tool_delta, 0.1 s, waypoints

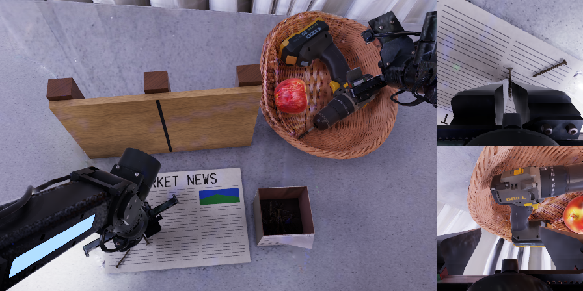R 309 581 430, -9 77 63, -91 19 -36, 83. L -136 693 134, 3 100 0, -86 2 -50, 5. Camera 709, 1 91 42, 100 -1 0

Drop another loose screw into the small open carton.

R500500500499500500501 L517428437507496517495
